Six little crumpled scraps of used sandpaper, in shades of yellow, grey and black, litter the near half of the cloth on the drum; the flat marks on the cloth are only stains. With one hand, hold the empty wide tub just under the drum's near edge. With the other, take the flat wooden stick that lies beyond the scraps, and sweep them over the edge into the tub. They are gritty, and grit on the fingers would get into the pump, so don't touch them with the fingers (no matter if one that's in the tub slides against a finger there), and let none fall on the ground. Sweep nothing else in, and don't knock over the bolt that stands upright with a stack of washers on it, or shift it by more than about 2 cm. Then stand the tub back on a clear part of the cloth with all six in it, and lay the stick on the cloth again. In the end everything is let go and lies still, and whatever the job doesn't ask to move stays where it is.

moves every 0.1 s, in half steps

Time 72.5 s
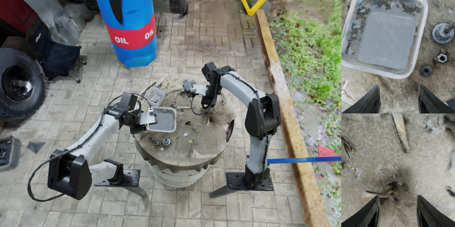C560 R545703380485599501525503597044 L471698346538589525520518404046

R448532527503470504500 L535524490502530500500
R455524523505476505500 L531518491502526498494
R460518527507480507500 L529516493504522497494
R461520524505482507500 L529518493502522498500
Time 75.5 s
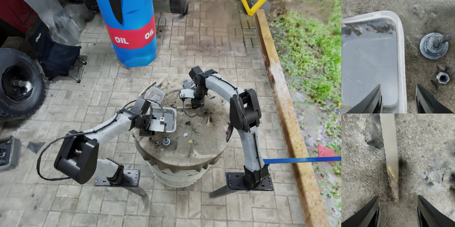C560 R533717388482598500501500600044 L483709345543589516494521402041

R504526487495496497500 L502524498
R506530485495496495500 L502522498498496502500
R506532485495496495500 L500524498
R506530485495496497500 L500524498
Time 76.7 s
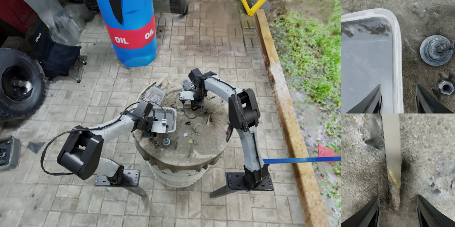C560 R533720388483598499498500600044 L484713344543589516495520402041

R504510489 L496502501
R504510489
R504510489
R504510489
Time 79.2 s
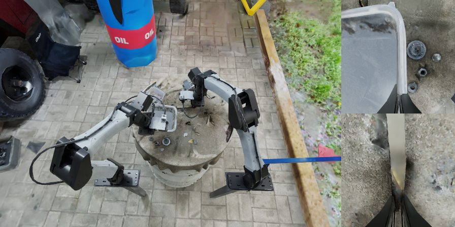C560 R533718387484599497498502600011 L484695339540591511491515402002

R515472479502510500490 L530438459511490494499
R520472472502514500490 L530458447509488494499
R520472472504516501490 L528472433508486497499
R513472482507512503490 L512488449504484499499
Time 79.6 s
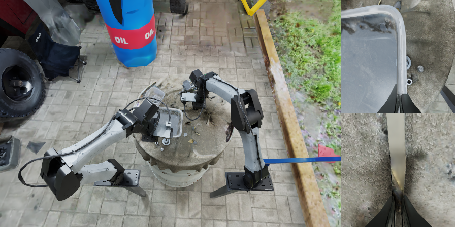C560 R536718382486599496503504600011 L490689329543589514490520403002

R515474481506514501490 L508498448500480500499
R517476477504514501490 L511500442500480502499
R520478472504516501490 L518498426502482500499
R515478481507512503490 L510494450502480498499
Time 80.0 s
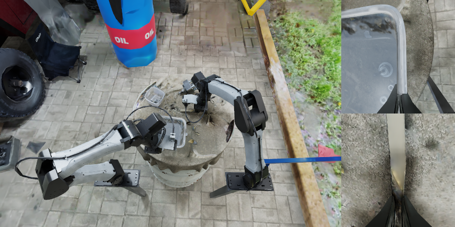C560 R538718379486599497508504600011 L494690317542590513490519402002

R515478481506514501490 L507496454502478498499
R517480479506514501490 L512498447504478499499
R520480474504516501490 L517498430504480499499
R517478479504514501490 L509496456504478497499
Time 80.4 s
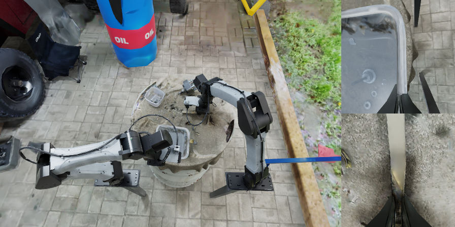C560 R540718375487599497513504599011 L497690305541590513490519402002

R517478479506514501490 L510498462504474497499
R517482479506514501490 L517502455506476497499
R520482474504516501490 L527506439504478497499
R515482481504514501490 L520502462505476495499
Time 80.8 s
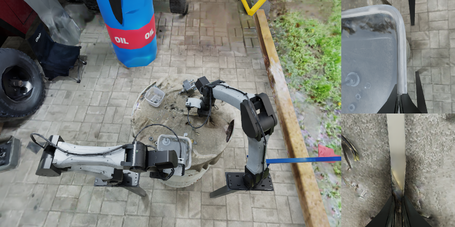C560 R542718372487599498518504598011 L500693294537592514491519402002

R517482479506514501490 L529500467505476491499
R519484477507514503490 L543498463506476487499
R522484472506516501490 L554502449504480487499
R517484479504514501490 L545492464504480485499
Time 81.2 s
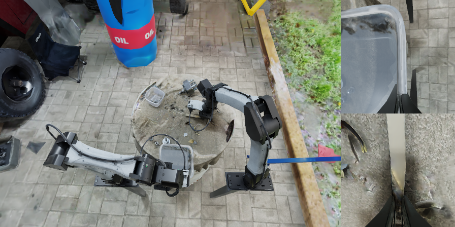C560 R545717368487599499523504597011 L503698285534593517494520402002

R517484479504514501490 L553486465503480483499
R519488477504514501490 L562488458503482481499
R522486472504516501490 L572496444503484481499
R517486481506514501490 L554490461503484483499
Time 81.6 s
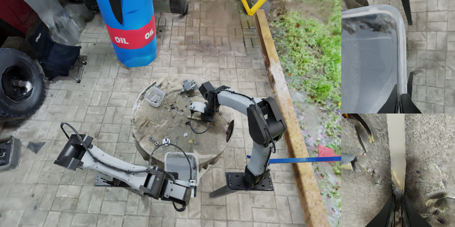C560 R547717364487599499528504596011 L509702277533592518497521402002

R517486481506514501490 L554490461503484483499
R519488477506516501490 L564492455503484481499
R523488470504516501490 L572500442501486482499
R517488479504514501490 L556494458501486484499
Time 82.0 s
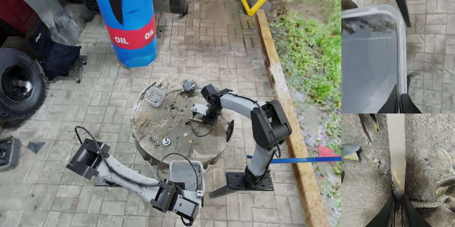C560 R549717361488599500534504594011 L516706269533592520499521402002

R519490479504514501490 L550508470501486484499
R522492474506516501490 L555522475501486482499
R523492470504516501490 L551530478504486485499
R525490470506518501490 L541542489504488487499
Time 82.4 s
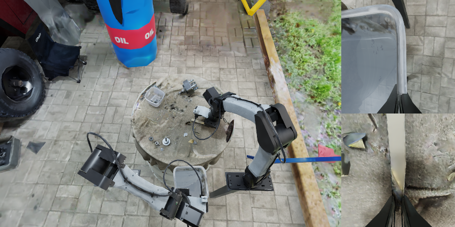C560 R552717357488599501539503592011 L521714265533592521503521402002

R525492470504520501490 L538542498502488486499
R524492472504518499490 L529538505504490485499
R516492483504514499490 L511542518507490493499
R511492492504510501490 L506540525507490495499
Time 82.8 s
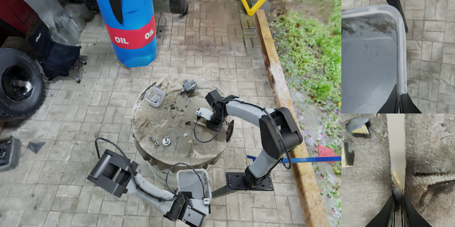C560 R554717353489599502544503590011 L525722263536591520505520402002

R509494494504508501490 L508532527507490493499
R507494495504506501490 L508524527505490493499
R507494495506504501490 L506516525507492495499
R507494495506504501490 L506506525507492495499
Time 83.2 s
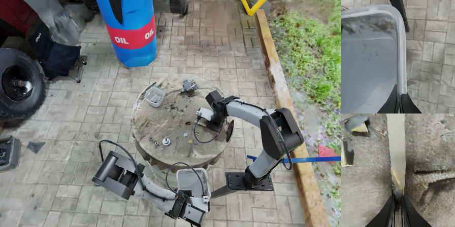C560 R554717353489599503546502589011 L525727265536591521507520402002

R506494497 L504500528505494493499
R504496499 L505496530505494493499
L503492532505496493499
L506488525505496493499
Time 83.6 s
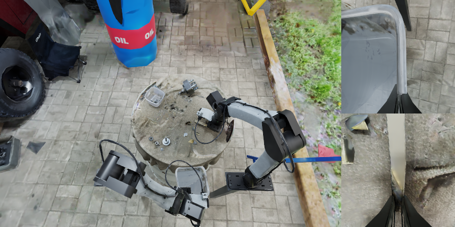C560 R555716353489599505547501588011 L524729269534591522508521402002

L509484519505498491499
L512482510502498489499
L509482509502498489499
L509480509503496491499
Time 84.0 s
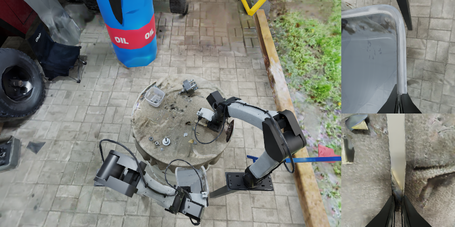C560 R555716353489599505547501588011 L524729270534591522507521403002

L511480508503496491499
L513478506502496489499
L511482506503496491499
L507488507503496493499
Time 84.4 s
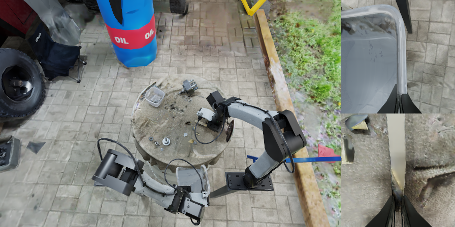C560 R555716353489599505547501588011 L525727270537590523509521403002

L501496506
L501500504
L499500504
L499500504
L499500504
L499500504
L499500504
L499500504
L499500504
L499502504
L499502504
L498502502
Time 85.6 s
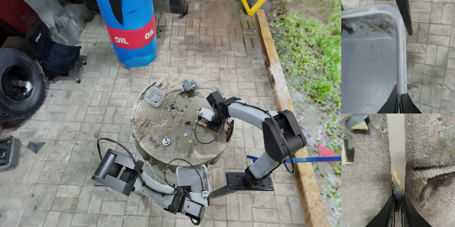C560 R555716353489599505547501588011 L526726270538589523510521403002

L498502502
L498500502
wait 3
R500512500498500500490
R500526498
R496530490496494499490
R493532481493490497490
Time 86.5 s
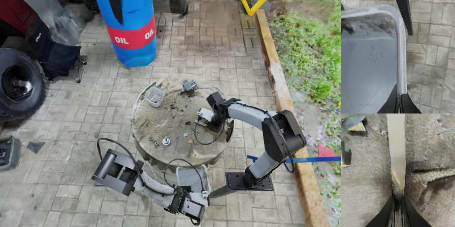C560 R555717353488599507546500589011 L526726270538589523510521403002

R488530474493486497490
R482532466494482499490
R481530458494478499490
R478524453496476501490
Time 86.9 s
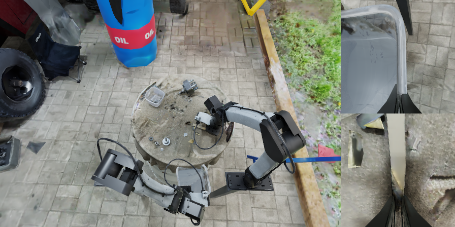C560 R552720350488599507540499592011 L526726270538589523510521403002

R479516443494476501490
R481516430490476500490
R486514427490478500490
R488514427490482500490
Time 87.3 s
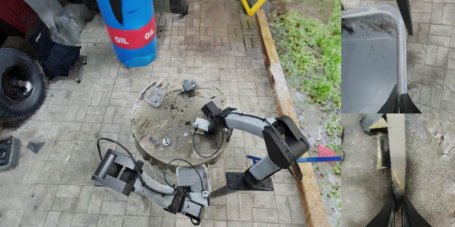C560 R550720343487599507530497595011 L526726270538589523510521403002

R490518427489482498490
R492516426487484496490
R492514426487482494490
R494512426487480494490
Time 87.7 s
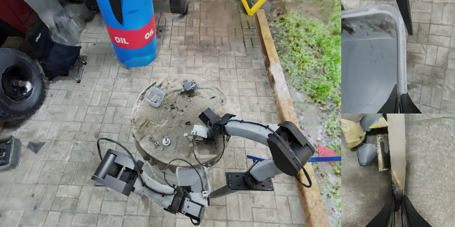C560 R547720335487599507520496598011 L526726270538589523510521403002

R496510428487478494490
R497516430487478496490
R497520434487478496490
R498520436487476496490
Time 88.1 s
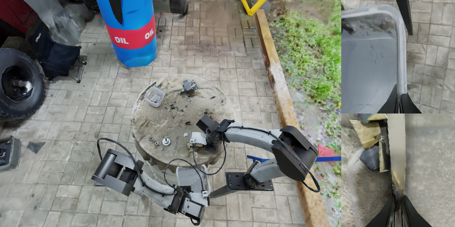C560 R546720328488599506510495599011 L526726270538589523510521403002

R501516433487478494490
R503514431487480492490
R507510430486482490490
R511508431486486486490
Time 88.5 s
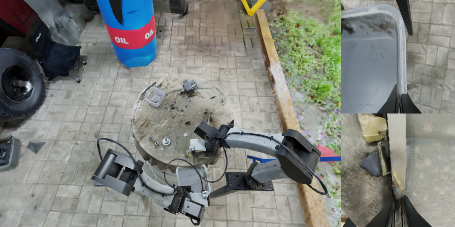C560 R544719321489599505500495600011 L526726270538589523510521403002

R512504435488490486490
R512504437488492486490
R513506433485492492490
R513506431483494497490
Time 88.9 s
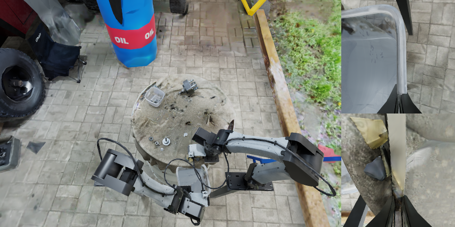C560 R544717316491599507494493600011 L526726270538589523510521403002

R516510426482494501490
R518512424480496501490
R521516420479496497490
R524516413477498494490
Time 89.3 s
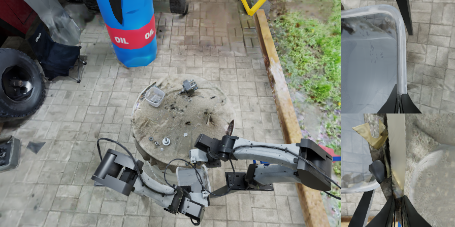C560 R544715310486599509492490599011 L526726270538589523510521403002

R523488427474498492490
R524462446476498490490
R503452504486502498490
R472448549493504509490
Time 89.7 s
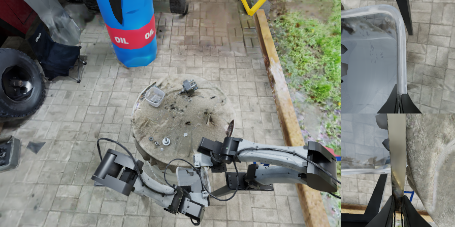C560 R549711305492600500493499600011 L526726270538589523510521403002

R472462565495502507490
R481484568494498501490
R484494574494496501490
R483498580494496501490
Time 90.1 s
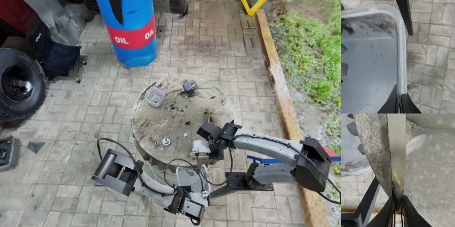C560 R548709317492600500498500600011 L526726270538589523510521403002

R481498560494494503490
R478500562497494505490
R477502573497496505490
R478502589497498505490
